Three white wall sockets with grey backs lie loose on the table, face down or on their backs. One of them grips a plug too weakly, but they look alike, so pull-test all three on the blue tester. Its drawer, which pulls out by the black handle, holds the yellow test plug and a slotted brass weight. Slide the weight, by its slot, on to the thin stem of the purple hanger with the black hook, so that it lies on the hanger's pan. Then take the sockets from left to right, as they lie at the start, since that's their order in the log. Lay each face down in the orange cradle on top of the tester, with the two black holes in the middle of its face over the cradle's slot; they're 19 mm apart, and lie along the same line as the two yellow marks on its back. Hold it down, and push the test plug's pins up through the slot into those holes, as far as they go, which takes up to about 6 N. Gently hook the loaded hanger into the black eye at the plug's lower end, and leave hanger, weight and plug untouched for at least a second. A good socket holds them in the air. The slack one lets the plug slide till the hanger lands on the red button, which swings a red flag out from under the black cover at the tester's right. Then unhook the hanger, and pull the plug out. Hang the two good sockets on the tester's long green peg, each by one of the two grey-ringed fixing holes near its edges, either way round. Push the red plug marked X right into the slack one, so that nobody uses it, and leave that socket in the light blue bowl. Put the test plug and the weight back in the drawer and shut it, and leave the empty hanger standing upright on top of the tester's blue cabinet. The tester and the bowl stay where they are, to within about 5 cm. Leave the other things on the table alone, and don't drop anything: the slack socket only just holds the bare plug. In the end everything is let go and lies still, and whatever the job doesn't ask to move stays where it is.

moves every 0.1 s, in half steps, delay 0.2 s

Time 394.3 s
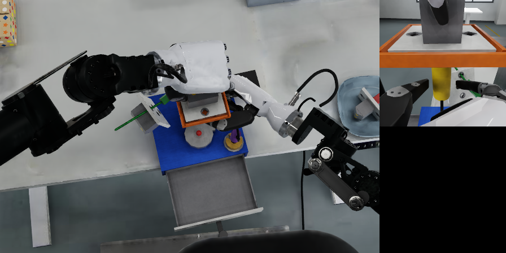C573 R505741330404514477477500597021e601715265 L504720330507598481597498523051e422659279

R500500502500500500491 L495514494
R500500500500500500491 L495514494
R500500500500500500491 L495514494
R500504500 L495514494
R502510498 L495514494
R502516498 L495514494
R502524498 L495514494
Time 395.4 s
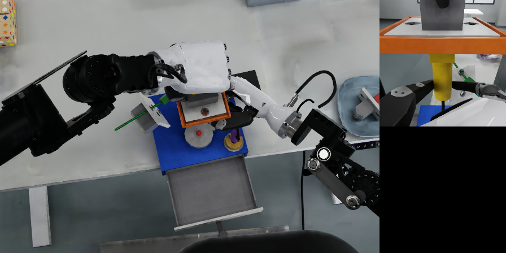C573 R505743330404513477477499597021e600716265 L504720330507598481597498523051e422659279

R502520496 L495514494
R502518496 L495514494
R500518496 L495514494
R500518496 L495514494
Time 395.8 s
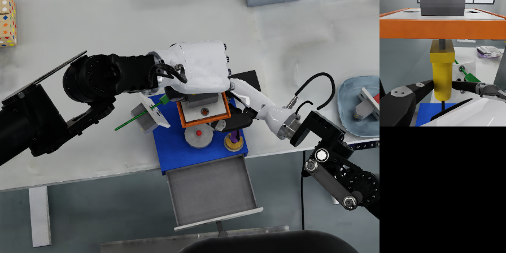C573 R505746330404513477477499597021e599717265 L504720330507598481597498523051e422659279

R500514498 L495514494
R500510498 L495514494
R500508498 L495514494
R500508496 L495514494
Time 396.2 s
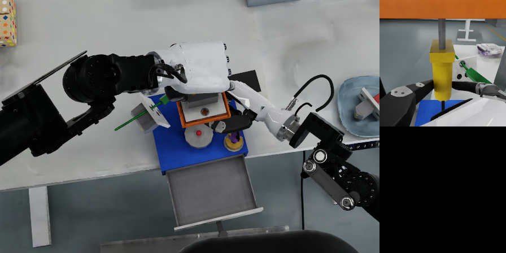C573 R505749330404514477477500597021e598718265 L504720330507598481597498523051e422659279

R500510496 L495514494
R500512498 L495514494
R500512498 L495514494
R498512498 L495514494
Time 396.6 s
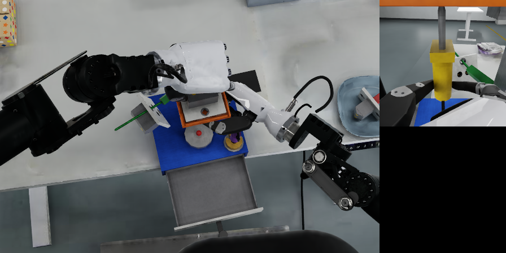C573 R505750330404514477477500597021e597718265 L504720330507598481597498523051e422659279

R498508496 L495514494
R500504496 L495514494
L495514494
L495514494
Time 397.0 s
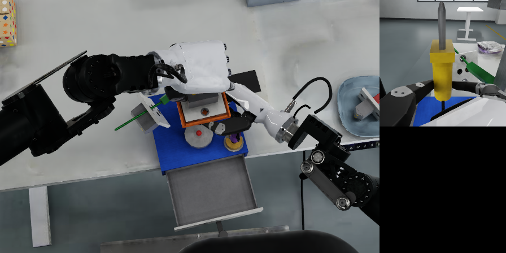C573 R505751330404514477477500597020e597719265 L504720330507598481597498523051e422659279

L495514494
L495514494
L495514494
L495514494
L495514494
L495514494
L495514494
L495514494
L495514494
L495514494
L498506498
L500496502
L496470500496496500490
L492446499497492494490
L486452501497484484490
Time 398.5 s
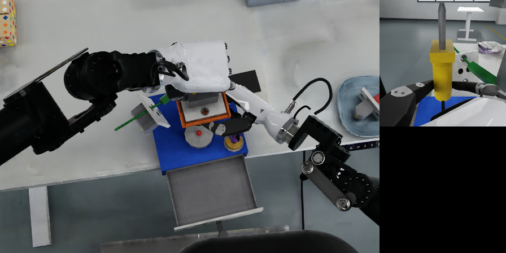C573 R505752330404514477477500597020e597719265 L504719329506598479597500524051e422658278

L482476498496476478490
L472494496492472475490
L470496493492472475490
L467498491492472475490
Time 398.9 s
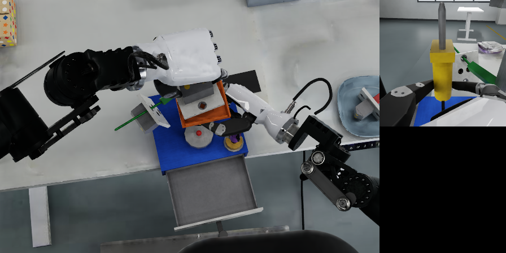C573 R505752330404514477477500597020e597719265 L501712329520595478592489537051e416658274

L467502489492474475490
L461506487492474473490
L459508486490474473490
L455514486490474473490
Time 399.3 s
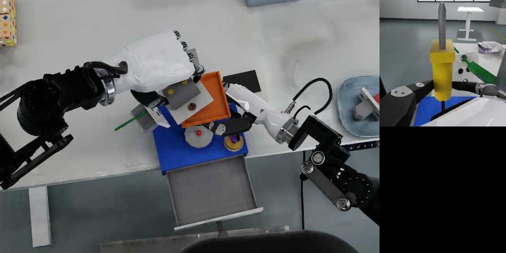C573 R505752330404514477477500597020e597719265 L493712327544587479578474557051e404663265

L453516484492474473490
L449522482490472475490
L450524480490474475490
L448530479490474473490
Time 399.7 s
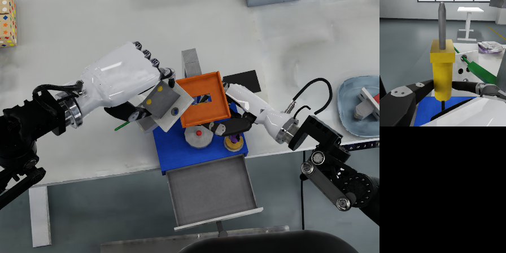C573 R505752330404514477477500597020e597719265 L484715324564576485559465572051e396668255

L446534479488474473490
L446540479488474473490
L448540477488476473490
L450546478488476473490
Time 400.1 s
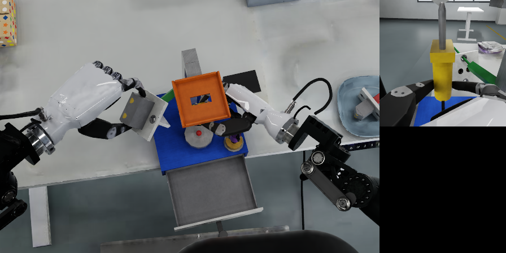C573 R505752330404514477477500597020e597719265 L473720321579561494537460584051e391671245

L451546482488474473490e491528467
L455550482488474475490e492534471
L459550484488474473490
L465550485488476473490
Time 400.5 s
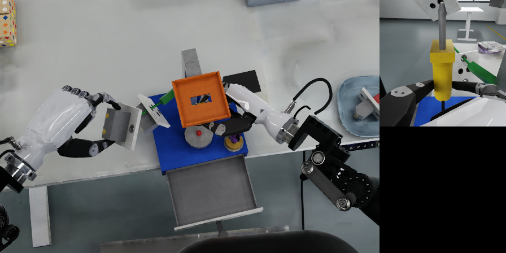C573 R505752330404514477477500597020e597719265 L464729317590544505514462591051e389675238

L469550487488476475490
L475550490488474475490
L479548492490474473490e506560474
L484546495490476473490e509568465
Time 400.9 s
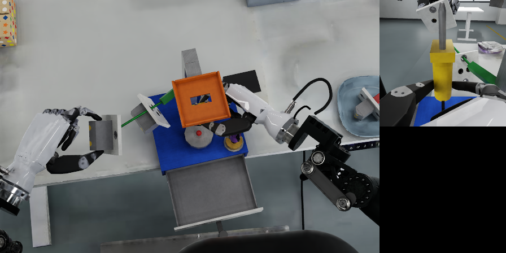C573 R505752330404514477477500597020e597719265 L457738315594527520489469594051e389683235

L484546495488474473490
L490544497488474473490
L494540501490474473490
L498524502495484484490
